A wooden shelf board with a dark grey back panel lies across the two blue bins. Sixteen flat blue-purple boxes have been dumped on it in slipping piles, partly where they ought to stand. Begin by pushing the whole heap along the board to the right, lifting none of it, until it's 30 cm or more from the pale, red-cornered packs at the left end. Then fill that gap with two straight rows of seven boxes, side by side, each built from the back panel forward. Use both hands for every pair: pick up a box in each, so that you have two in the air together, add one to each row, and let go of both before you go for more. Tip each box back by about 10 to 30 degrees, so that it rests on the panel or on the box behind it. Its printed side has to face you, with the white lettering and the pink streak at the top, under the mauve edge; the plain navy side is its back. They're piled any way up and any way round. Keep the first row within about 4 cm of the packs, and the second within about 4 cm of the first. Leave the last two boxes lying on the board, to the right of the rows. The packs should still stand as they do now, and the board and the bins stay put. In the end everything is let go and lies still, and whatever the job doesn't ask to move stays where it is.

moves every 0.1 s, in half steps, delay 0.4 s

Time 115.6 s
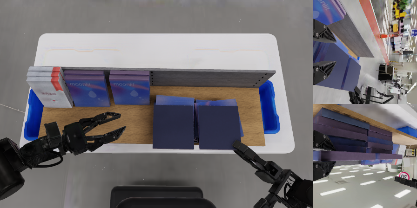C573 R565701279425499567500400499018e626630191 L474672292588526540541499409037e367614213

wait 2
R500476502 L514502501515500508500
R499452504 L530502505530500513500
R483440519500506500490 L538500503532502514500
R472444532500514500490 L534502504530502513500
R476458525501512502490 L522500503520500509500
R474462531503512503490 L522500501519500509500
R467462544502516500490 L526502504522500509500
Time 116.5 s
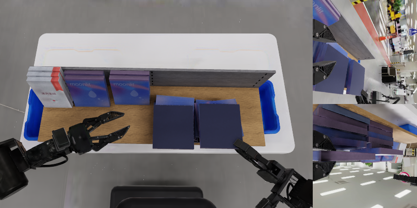C573 R563693281428501569499400501019e625628188 L479672293586526545540521411037e367616216

R464456541501516502490 L526500502520502509500
R462454540501516502490 L524502502520500509500
R461456544501516502490 L526500504524500510500
R462456540503514503490 L527500500522502509500
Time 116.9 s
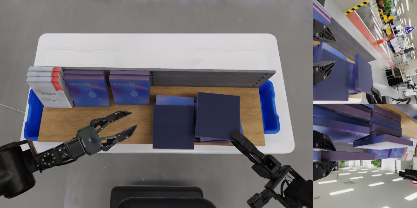C573 R558687288434501575499400500019e624628184 L483672294584525549538536415037e368618220

R462456540503514503490 L524502502522500509500
R459454544501516502490 L526502502524500512500
R460454540501514502490 L524502502520500511500
R476468521503508503490 L530500503526500510500
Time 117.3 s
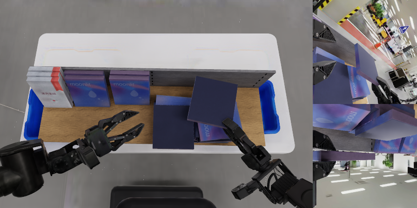C573 R551680296443501582499400500019e622632182 L488673295582522552535553422037e369621224

R490484506e493514496 L536502504532502514500
L538502503531502516500
L536500504534500514500
L539502501534500514500
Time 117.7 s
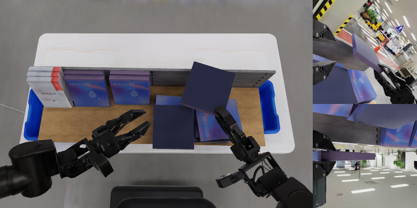C573 R545673303451500587500400500019e621637182 L493673297580519557530569434037e370625229

L539506501531500516500e524548528
L538502503534502514500e527550525
L536502504534500514500
L519506505518498510500
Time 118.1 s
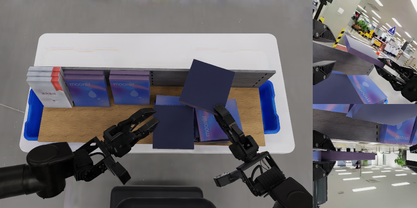C573 R545673303451500587500400500018e620638182 L501673298578514561520587454037e374632237

L518508500515500508500
L519504505520500509500
L522508503518500510500
L512506503511500507500
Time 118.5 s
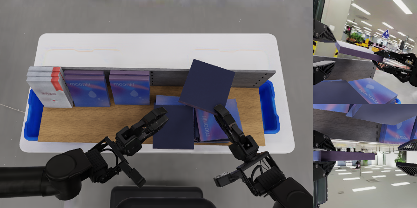C573 R545673303451499587500400500018e620639182 L508673299578507563511596476037e380641243

L510504502509500504500
L509504506513500507500
L514504503513500507500
L511504505513500507500
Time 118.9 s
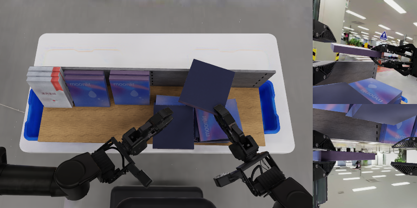C573 R545673303451499587500400500018e620639182 L511673299578504563506599486037e383644246

L514504503513500507500
L507504504509500504500
L502502500
L500502502
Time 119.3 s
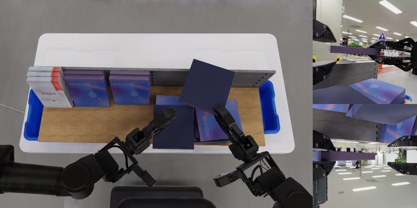C573 R545673303451499587500400499019e620639182 L514673300578501563501600496037e386646248

hold
hold
hold
hold
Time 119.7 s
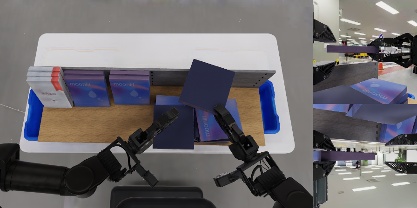C573 R545673303451499587500400499019e620639182 L515674300578501563500600499037e388647250

L519498517
L532496528
L530492530
L523496524
L520498521
L518498521
L509500514
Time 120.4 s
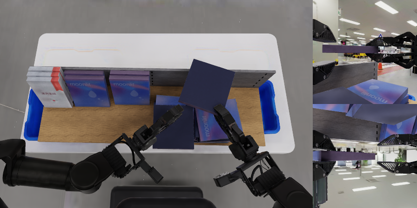C573 R545673303451499587500400499019e620639182 L520674304578501563500600499037e391649253

L508498510
L508500510
L509498513
L509500514
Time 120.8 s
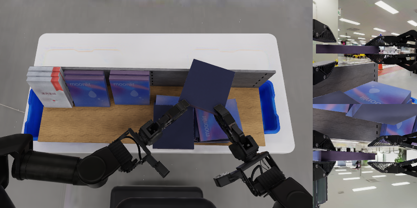C573 R545673303451499587500400499019e620639182 L524674307578501563500600499037e395650256

L511498513
L510498511
L504498507
L499500504
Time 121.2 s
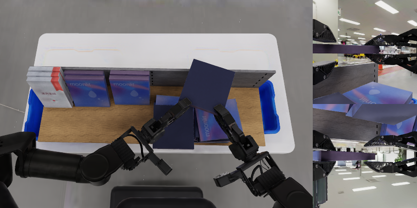C573 R545673303451499587500400499019e620639182 L526674309578501563500600499037e397651257

hold
hold
L500500502501500502462
L500500502501500502462
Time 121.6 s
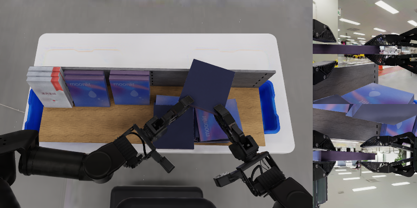C573 R545673303451499587500400499019e620639182 L527674310578501563500600499037e398651258

L500500502500500500473
L498506501498498500482
L498506500500498502482
L498504500500500502482
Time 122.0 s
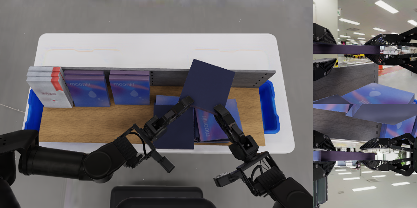C573 R545673303452500587500400500019e620639182 L527673310578500563500600500018e398651258

L498504500
L498504500
L500504502
L500504500
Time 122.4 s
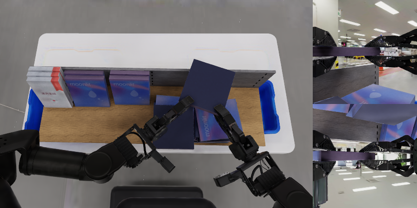C573 R545673303452500587500400500019e620639182 L527673310578500563500600500018e398651258

L498504500
L500504500
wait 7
R500500500500500500520
R500500500500500500520
R500500500500500500517
R502502500500500500507 L500496502
R502504500 L500494502
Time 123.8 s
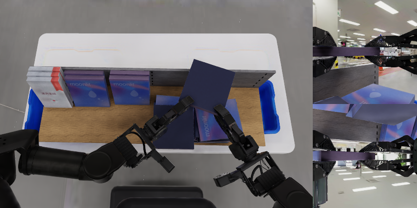C573 R545673303451500587500400500020e620639182 L527673310578500563500600500018e398651258

R502504500 L500494502
R502506500 L500494502
R502506500 L500494502
R516506477 L500494502
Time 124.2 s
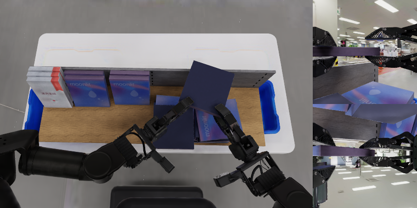C573 R545672303451499587501400499038e620638181 L527674309578501563499600499018e398651258

R528504451 L500494500
R525508446 L473490493492498500490
R517512455496500499500 L443486488483496502490
R514514458 L434476484481498504490
R511510470498498500500 L461474484487502501490
R499520463498496500500 L458472486488500499490
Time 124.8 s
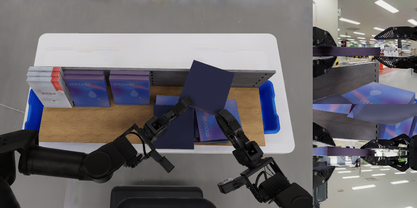C573 R548672297451498587501400498038e619633177 L524675310577504564498600496018e395649257

R489528452499494498500 L446478483482500500490
R485538443496492499500 L436472483481498502490
R489530458496494501500 L460474486489500502490
R487534460496494501500 L460476486487500501490
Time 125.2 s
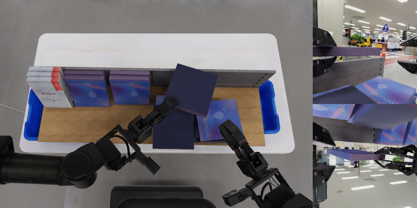C573 R549674288448498586500400498038e618629171 L510673307575516564496598481018e383640248

R478538454498490500500 L446480483481500502490
R475546449496488499500 L435472487483498502490
R482534465496492499500 L462476489489500502490
R478540472498490500500e499520506 L459480490487498501490
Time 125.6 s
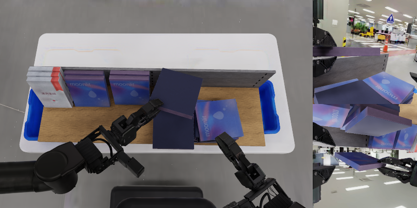C573 R545679279443498582500400498038e617627170 L498670305573527563494594468018e375630238

R468550470500486500500 L446482485481498502490
R466556469498484500500 L436480493481498504490
R462558487498482501500 L442484494479498503490
R460562505498480500500 L438490500478496505490
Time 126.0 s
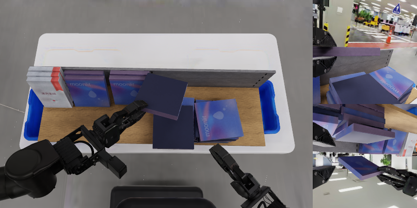C573 R541687272437499578500400499038e617630171 L486668303571536560493589455018e369619225

R462556513500482500500 L444492501480498506490
R479532509500492500500 L441496504476498505490
R495512505 L433500505472496504490e502468476
R498504500 L449496508481496504490e501474486
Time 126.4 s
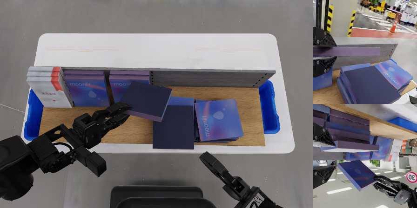C573 R533698270428499569501400500038e617637175 L473667301568549554491579440018e367611214

R500504498 L450502504478496505490
R500504498 L442504501472496506490
L449498508480496506490
L451498509479498503490
